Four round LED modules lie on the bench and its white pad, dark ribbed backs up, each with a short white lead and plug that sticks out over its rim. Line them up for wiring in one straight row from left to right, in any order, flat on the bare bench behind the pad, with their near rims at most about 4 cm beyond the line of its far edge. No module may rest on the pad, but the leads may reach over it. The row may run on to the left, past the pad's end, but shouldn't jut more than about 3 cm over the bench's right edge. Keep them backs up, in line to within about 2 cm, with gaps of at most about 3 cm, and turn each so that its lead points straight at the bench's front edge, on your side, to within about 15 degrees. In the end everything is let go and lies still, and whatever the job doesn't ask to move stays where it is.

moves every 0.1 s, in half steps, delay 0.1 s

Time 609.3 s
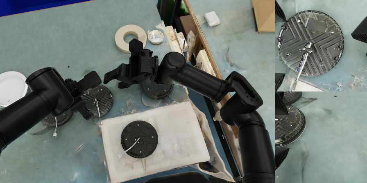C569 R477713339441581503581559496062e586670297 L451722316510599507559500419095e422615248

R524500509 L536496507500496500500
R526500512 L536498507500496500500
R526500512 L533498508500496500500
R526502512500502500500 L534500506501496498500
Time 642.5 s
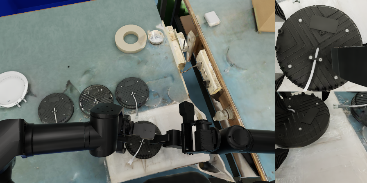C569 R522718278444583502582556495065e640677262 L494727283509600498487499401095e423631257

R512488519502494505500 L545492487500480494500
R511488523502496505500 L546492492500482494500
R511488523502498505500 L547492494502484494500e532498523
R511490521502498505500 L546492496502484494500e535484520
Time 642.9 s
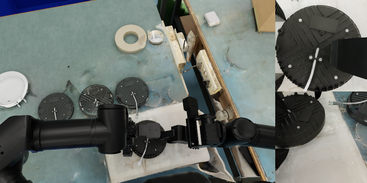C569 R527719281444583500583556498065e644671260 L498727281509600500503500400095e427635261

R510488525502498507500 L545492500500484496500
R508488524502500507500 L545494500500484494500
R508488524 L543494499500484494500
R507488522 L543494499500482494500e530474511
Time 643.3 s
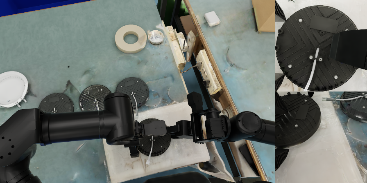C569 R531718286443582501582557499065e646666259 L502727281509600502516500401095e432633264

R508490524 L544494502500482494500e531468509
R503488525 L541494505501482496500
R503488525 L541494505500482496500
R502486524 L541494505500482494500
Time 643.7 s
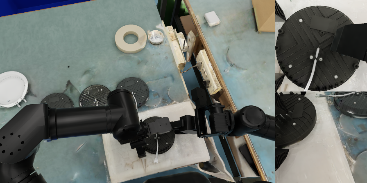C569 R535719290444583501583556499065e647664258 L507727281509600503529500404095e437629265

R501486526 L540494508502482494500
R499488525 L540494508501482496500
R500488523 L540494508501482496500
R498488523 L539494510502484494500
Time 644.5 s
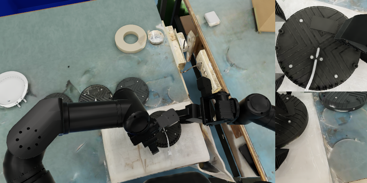C569 R541719302444583503583556497065e648662259 L516726284509599506549500413095e444627268

R499486519500504506500 L534494523e518520513
R502488518498504506500 L534494523
R502488518498504506500 L533494525
R502490518500506506500 L533494527
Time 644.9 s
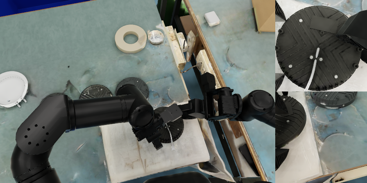C569 R544719307444583505582556493065e648661258 L519727289509599506550501413095e448629270

R502490518500506506500 L533492527
R501490520500506506500 L533492527
R499490519498506506500 L533492527e517522511
R499492519499504504500 L531492526e517526511
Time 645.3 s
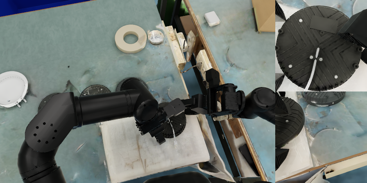C569 R547718312444582509581557488065e648660258 L521726293508600506550501413095e451630271

R499492519499504504500 L533494527
R497492518500504504500 L531494526
R497492518500506506500 L530492528
R497490520500506506500 L528492528
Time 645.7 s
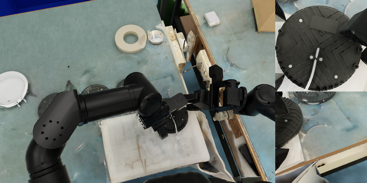C569 R549718318445582512581557484065e648661259 L524727298508600505550501413095e455633273

R497490520499504504500 L529492530502498494500
R495492519499504504500 L527492530502498494500e515516506
R494492521500504506500 L525494529503500493500e513518505
R494492521500504506500 L527494530503500493500
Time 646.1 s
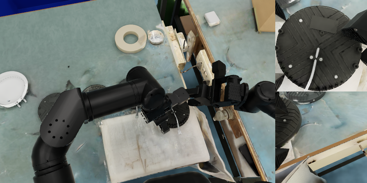C569 R552718323445582515580557480064e647662259 L526727304510599506550501413095e457635274

R492492521499504504500 L525492529503500493500
R492492521499504504500 L525492531503500493500
R492492521500504506500 L525492529503498493500
R492494521499504504500 L525492529503500493500
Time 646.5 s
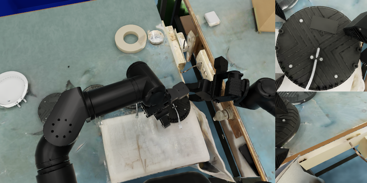C569 R553718329446582518579557477064e646663261 L527726309512599507551500414095e459636274

R490494520499504504500 L522492532503500493500
R488494521 L522492532504500491500
R490496520499502504500e486526510 L523492530505500491500
R490496520499502504500 L523492530504500491500
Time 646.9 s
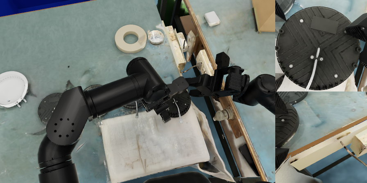C569 R554717335447582520578557473064e644666263 L528726315514599509550501414095e460637274

R488496521500502504500 L522492532504500491500
R489496524500502504500 L522492534505500491500
R488494521500502504500 L522490532505500491500
R488496521499502504500 L522490532504500491500
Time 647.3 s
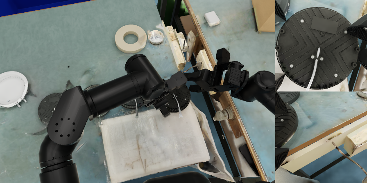C569 R555717341447582522576558471064e642669265 L528726321517598511550501414095e461638274

R486498520 L520492533504500491500
R483498522499500504500 L518492532505500491500
R483498522499500502500 L516494532505500491500
R481498521499500502500 L516494532504500491500
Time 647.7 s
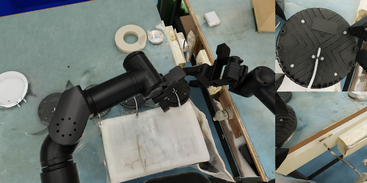C569 R555717347448582523576557468064e639672268 L529726327521597513551501414095e461638275

R480496520 L514494531503500493500
R481502516500500504500 L513500528503500493500
R480508514e479524511 L514504526505500493500
R480508507e480524507 L514504520504500495500
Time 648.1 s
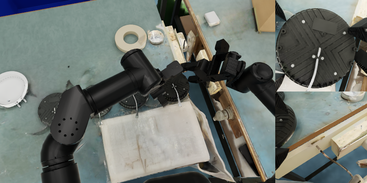C569 R554718353448582525575557467064e636674271 L528727332523596514551500414095e461639275

R480508503 L513504516502502494500
R482508504 L515504516502502494500e501522503
R482508504 L513506516502500494500e499524502
R481504499 L516502508502500494500
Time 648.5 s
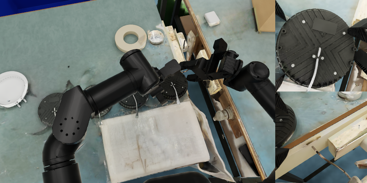C569 R554720355448582525575557467064e633677272 L528729335524596514551500414095e462641275

R482506497 L514502509502500494500
R484508498499498504500 L514502509502500494500
R484510498 L512506507
R482506497 L510504508
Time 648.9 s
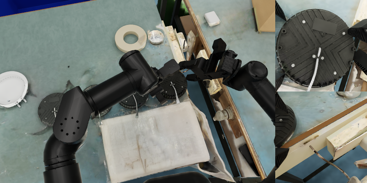C569 R554722356448582525574557466064e632677273 L528731336525596515551500414095e461644275

R484504496 L509504505
R487504495 L509504504e494518500
R489506496 L508504501e492518499
R491506495 L510502497
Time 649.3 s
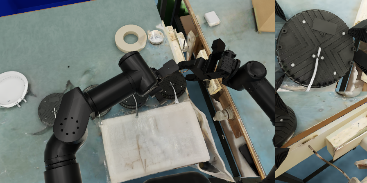C569 R553723356448582524574558466063e631678273 L527732336525596515551500414095e461645275

R493504497 L508500496
R496502499 L508500496
R498502499 L506500496
R500502500 L504500495
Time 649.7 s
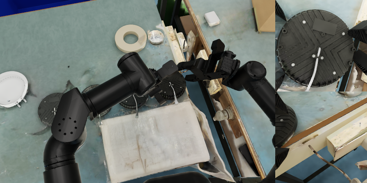C569 R553724356447581524574558467063e631678273 L527733336526595516551500414095e460646275

R500502500 L502500494
R506498502 L500496494
R511492504 L498492493
R509492505 L500494496e492508499
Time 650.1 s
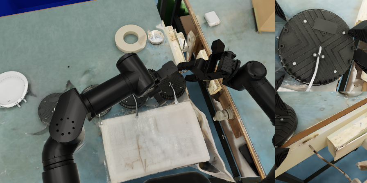C569 R554724356446581523574559467062e631678273 L527732335527595515551500414095e458647275

R507496505e499506497 Le496510500
L505500498
L503502497
hold
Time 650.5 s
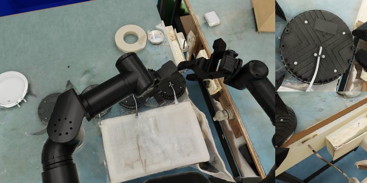C569 R554723356446581523574559467062e631678273 L527731335527595516551500414095e458647275

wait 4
R500488500 L500488500
R500476500 L500476500
R497466501 L502466501
R499464502 L502466501
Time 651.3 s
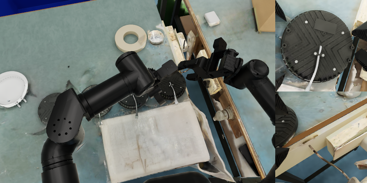C569 R554720356446581523574558467062e631678273 L527728335527595515551499414095e458646275

R499466502 L501466503
R499466502 L499466502
R499464502 L499466502
R501464503 L499468502
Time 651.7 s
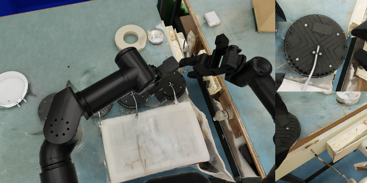C569 R554714356446581523574558467062e631676274 L527722335527595515551500414095e458642275

R499466502 L502468501
R499466502 L502466501
R500464500 L501466503
R501468503e497500501 L501470503
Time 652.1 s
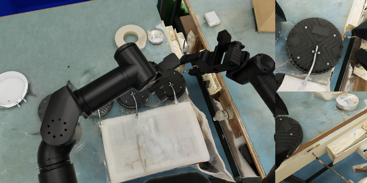C569 R554708356446581523574558467062e631675275 L527716335527595515551499414095e458639274

R501480503e497504501 L502482501e501478496
R496492500 L503492499e501482498
hold
hold
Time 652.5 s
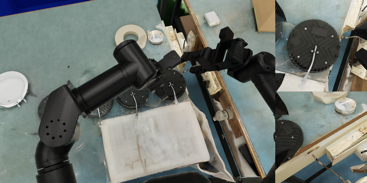C569 R555706357446581524574559467062e631675275 L527714335527595515551499414095e458636274

hold
hold
hold
hold
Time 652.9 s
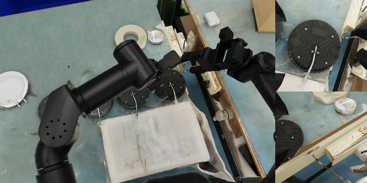C569 R555706357446581524574559467062e631675275 L527714335527595515551499414095e458636274

hold
hold
hold
hold
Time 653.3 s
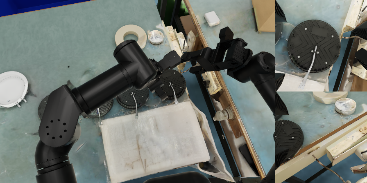C569 R554706357446581524574559467062e631675275 L527714335527595515551500414095e458636274

hold
hold
hold
hold
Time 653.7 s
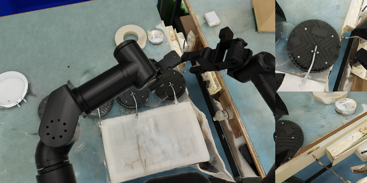C569 R554706357446581523574559467062e631675275 L527714335527595515551500414095e458636274

done
